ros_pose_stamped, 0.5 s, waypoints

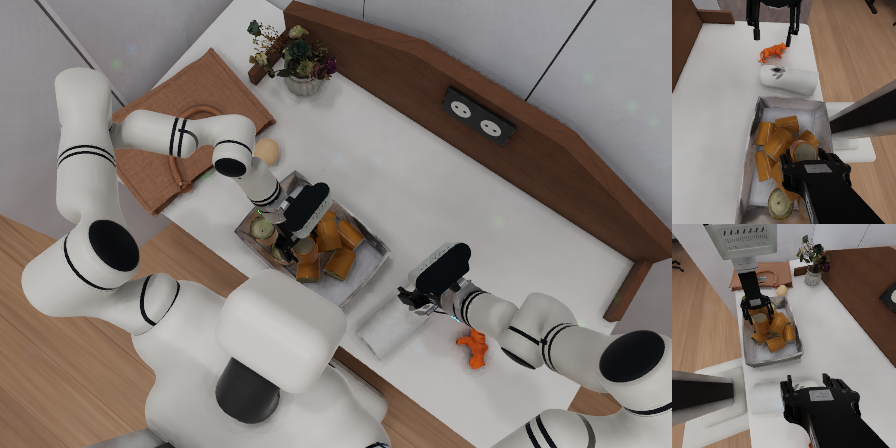R 287 -90 177, 12 44 -89, 97 -26 0, 62. L 226 139 107, -3 -34 -94, -100 1 3, 61. Camera 76 -66 1118, 22 17 -96, 59 -81 -1
right_pose: {position: {x: 0.2873, y: -0.0901, z: 0.1767}, orientation: {x: -0.770, y: -0.593, z: -0.188, w: 0.142}}
right_gripper: {position: 0.0620}
left_pose: {position: {x: 0.2263, y: 0.1394, z: 0.1069}, orientation: {x: 0.696, y: -0.696, z: 0.112, w: 0.133}}
left_gripper: {position: 0.0609}

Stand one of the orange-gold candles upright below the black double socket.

right_pose: {position: {x: 0.2872, y: -0.0903, z: 0.1765}, orientation: {x: -0.770, y: -0.593, z: -0.188, w: 0.142}}
left_pose: {position: {x: 0.2261, y: 0.1370, z: 0.1021}, orientation: {x: 0.697, y: -0.696, z: 0.113, w: 0.134}}
left_gripper: {position: 0.0374}
